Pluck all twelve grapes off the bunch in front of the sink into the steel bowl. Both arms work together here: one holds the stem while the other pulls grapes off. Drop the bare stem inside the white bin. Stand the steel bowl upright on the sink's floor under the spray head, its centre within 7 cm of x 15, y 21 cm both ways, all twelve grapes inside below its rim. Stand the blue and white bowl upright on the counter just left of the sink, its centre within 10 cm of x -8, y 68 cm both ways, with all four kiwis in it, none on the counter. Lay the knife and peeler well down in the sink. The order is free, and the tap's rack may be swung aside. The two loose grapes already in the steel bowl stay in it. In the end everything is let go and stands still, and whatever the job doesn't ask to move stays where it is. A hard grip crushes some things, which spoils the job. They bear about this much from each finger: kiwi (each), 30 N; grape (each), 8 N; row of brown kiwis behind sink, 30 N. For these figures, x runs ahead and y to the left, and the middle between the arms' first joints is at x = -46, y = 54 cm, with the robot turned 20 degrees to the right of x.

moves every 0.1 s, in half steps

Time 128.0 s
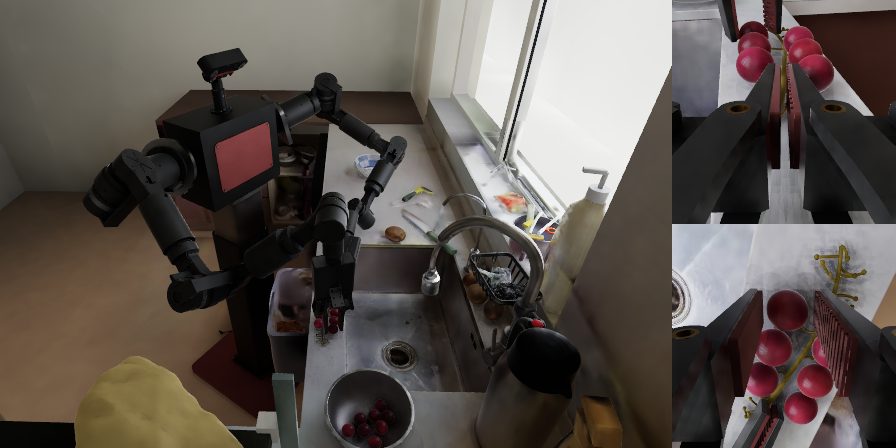C535 R502702421500600501403500474030e437655412 L499702442479528406402500521003e560654594

R500518500
R500510500500500500492
R500506500500500500493
R507502500500500500495
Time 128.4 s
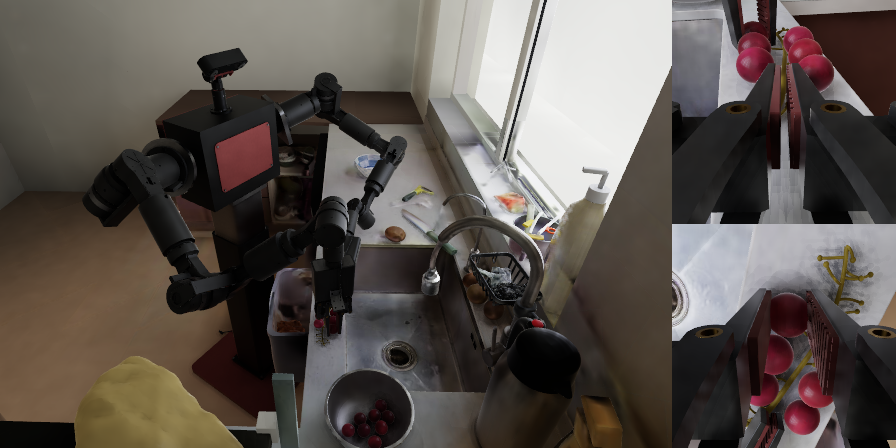C535 R502704421499600501403500474020e437656412 L499702442479528406402500521003e560654594

R513498501
R516498501
R516498501
R510498500
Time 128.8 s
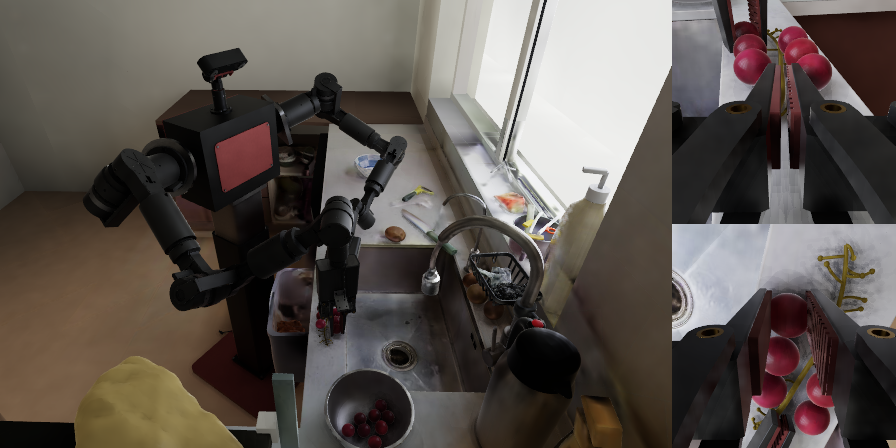C535 R504703421500600501403500474020e439655413 L499702442480528406402500521003e560654594

R513490501
R514482500
R513484501
R506482501
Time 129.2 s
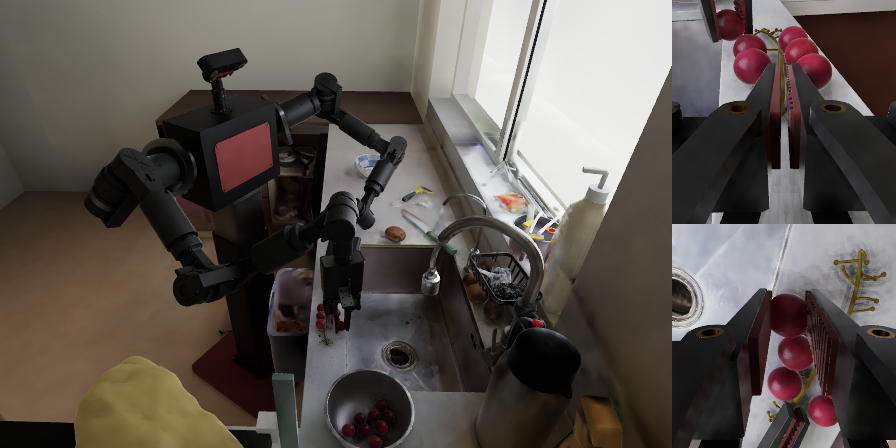C535 R507700421500600501403500474020e441652413 L499702442480528406402500521003e560654594

R501478502
R500486500
R500496500
hold
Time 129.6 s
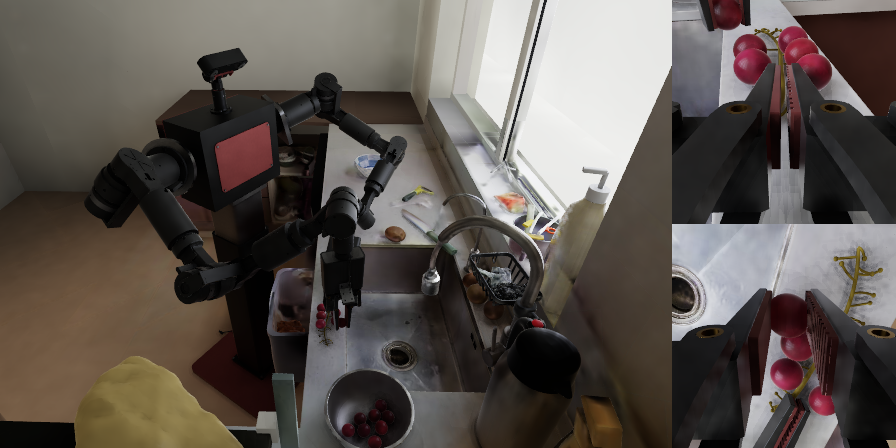C535 R507698421500600500403500474020e441650412 L499702442480528406402500521003e560654594

hold
R517482447496522491500e493492483
R548436325490568468500e474480445
R553386222482600449500e455466417
R524418312487562467500e469476444
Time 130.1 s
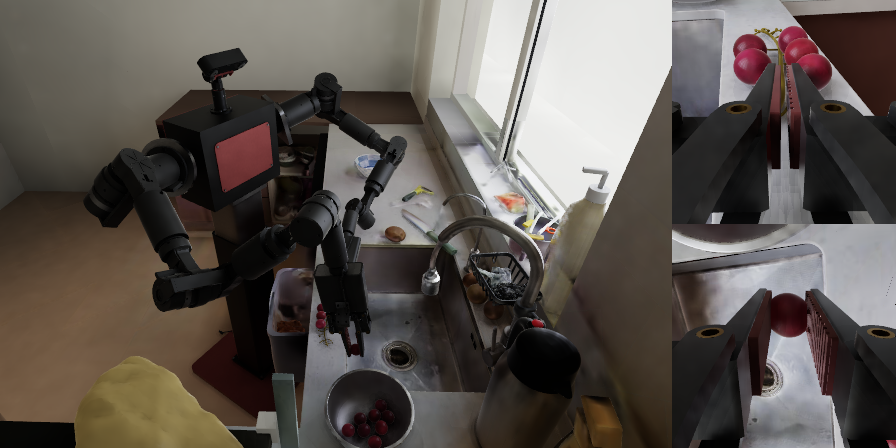C535 R515685387519597489404521518020e437647404 L499702442480528406402500521003e560654594

R503440380491536480500e479484466
R500470440497522488500e489494483
R499484470498508494500
hold
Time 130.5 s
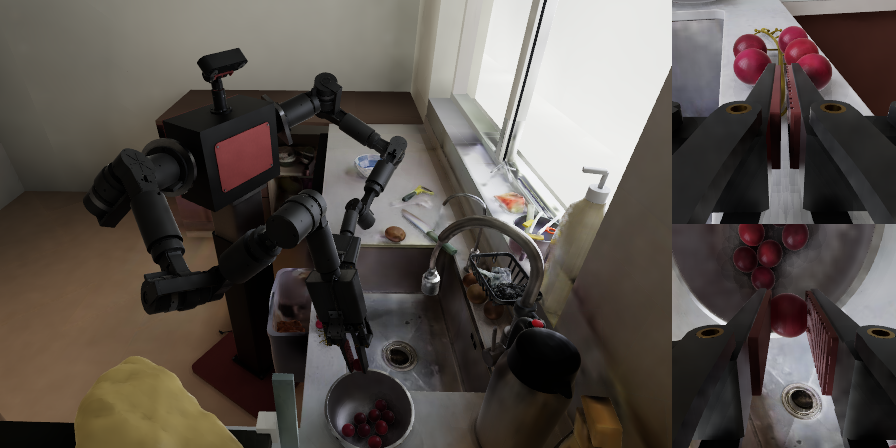C535 R515679375525595483409529530020e434646400 L499702442480528406402500521003e560654594

hold
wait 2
R505532487499506498500e491522501
R511592456497516492500e469562504
R506608448497518492500e459574504
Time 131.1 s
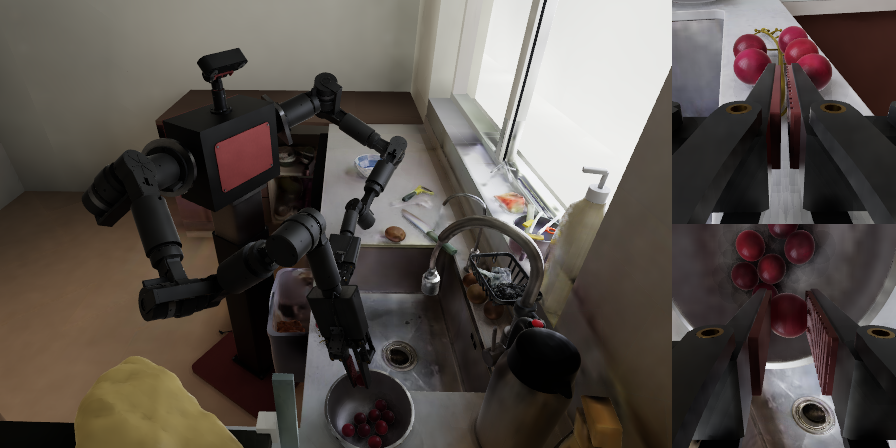C535 R516689370527594480412532535020e431651400 L499702442480528406402500521003e560654594

R496566473498510497500e475542502
R497518495
hold
hold
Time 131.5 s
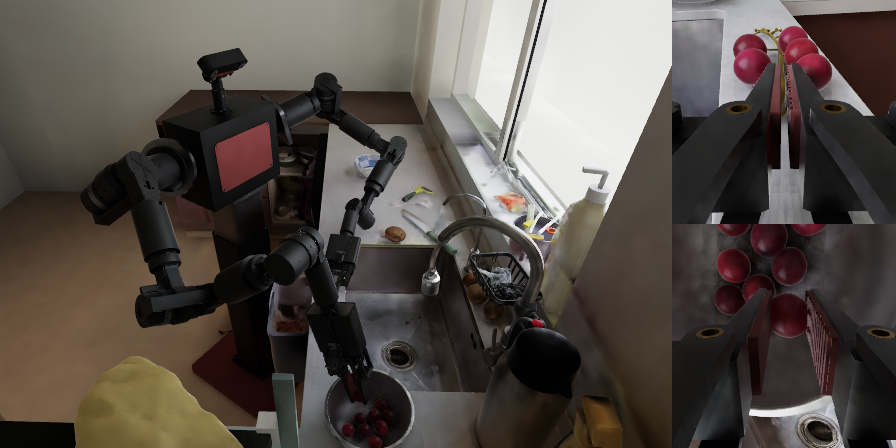C535 R516694368527594478413533537020e428656400 L499702442480528406402500521003e560654594

hold
R500500500502500499513
R500498500502500499513
R500498500500500500511
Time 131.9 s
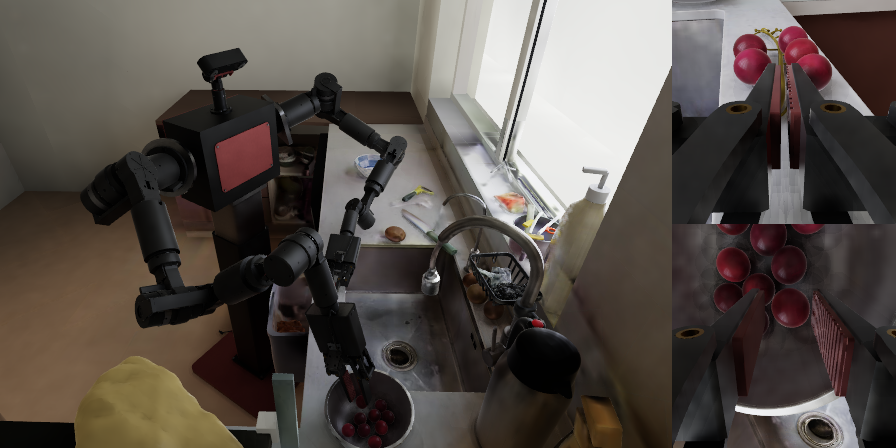C535 R516694368527594479414534538030e428656400 L499702442480528406402500521003e560654594

hold
hold
hold
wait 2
R497468514502500503500e512478497
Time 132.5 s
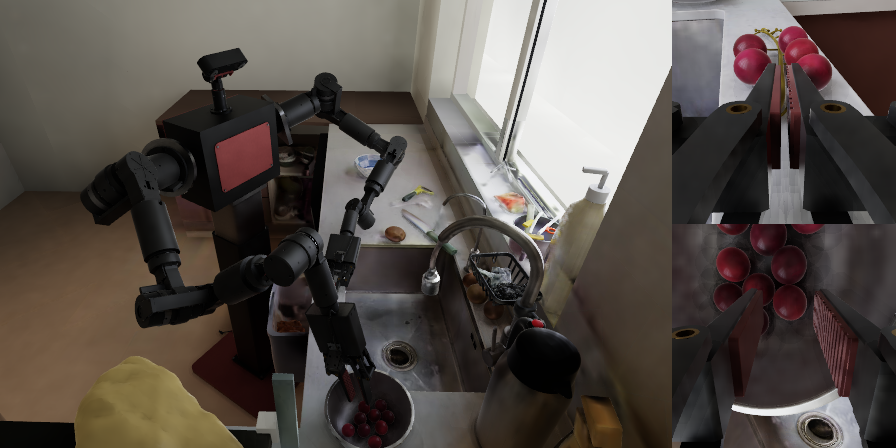C535 R516694369527594479413533538031e429655400 L499702442480528406402500521003e560654594

R486408543505500507500e530438491
R482392548503498505500e531430489
R491436523e515460494
R498482504
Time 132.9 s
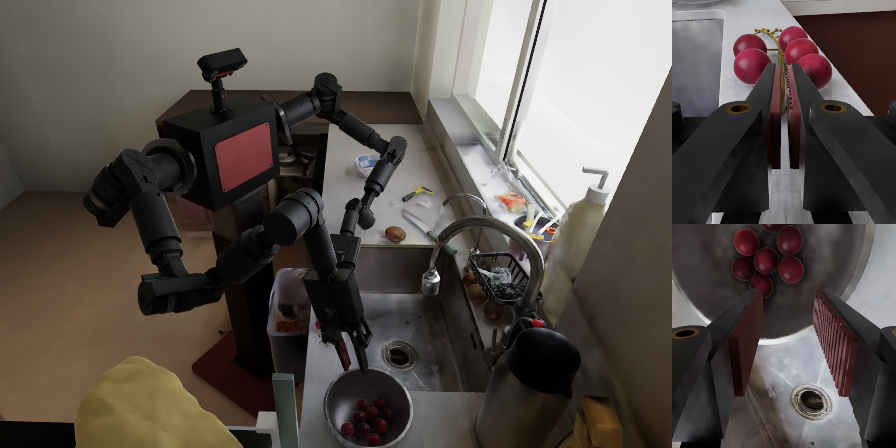C535 R514679376525595482412530538031e433646399 L499702442480528406402500521003e560654594

hold
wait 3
R497510524502500503500e502502503
R486534587511498509500e503514512
R466562659520496518500e506526523
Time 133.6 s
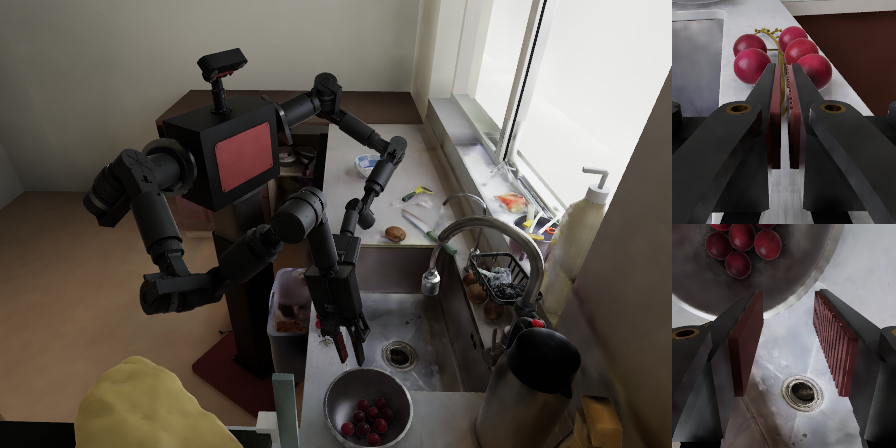C535 R511683387520597486412524540031e433647400 L499702442480528406402500521003e560654594

R438576700522494526500e505536528
R415576698520490530500e504538531
R410560663515490529500e502532528
R433536604508492519500e501520519
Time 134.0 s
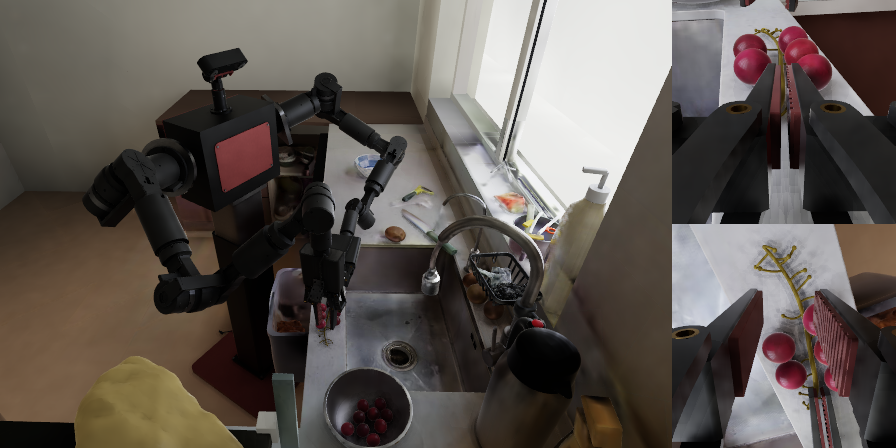C535 R496696422502600499408502539031e434653406 L499702442480528406402500521003e560654594

R470514542503494508500e500510507
R494504509
hold
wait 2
R500512500
